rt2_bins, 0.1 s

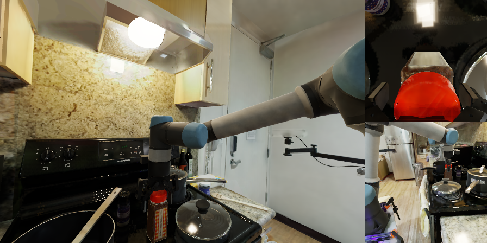R 511 356 160, 0 0 -100, -7 -100 0, 85. Camera 69 591 441, 81 -59 1, -59 -80 4

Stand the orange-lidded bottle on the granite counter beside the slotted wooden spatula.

0 128 128 128 128 128 128 0
